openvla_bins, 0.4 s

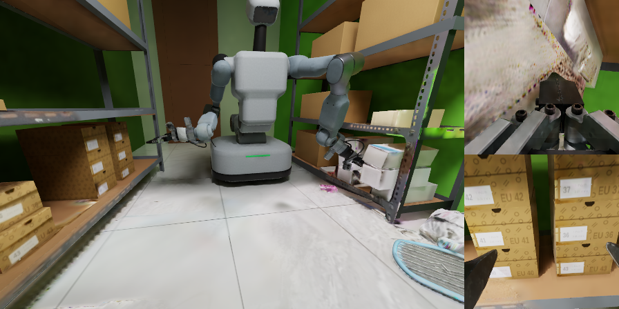R -443 -74 905, -98 17 -3, -8 -27 96, 101. L 730 93 848, 74 63 -25, 32 -1 95, 0. Camera 401, -1 -96 -27

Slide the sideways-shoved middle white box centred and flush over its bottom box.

128 128 128 128 128 128 255 106 126 135 131 128 136 0
